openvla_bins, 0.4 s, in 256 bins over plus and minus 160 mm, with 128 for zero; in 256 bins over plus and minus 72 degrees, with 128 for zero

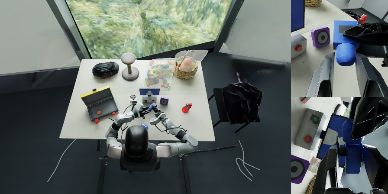R 58 77 1124, -54 -56 63, -34 -54 -77, 28. L 29 86 1118, 84 -28 46, 53 55 -65, 23. Camera 1193, 0 -47 -88

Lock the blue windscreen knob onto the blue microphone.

128 129 128 132 124 128 0 128 128 128 124 132 128 0
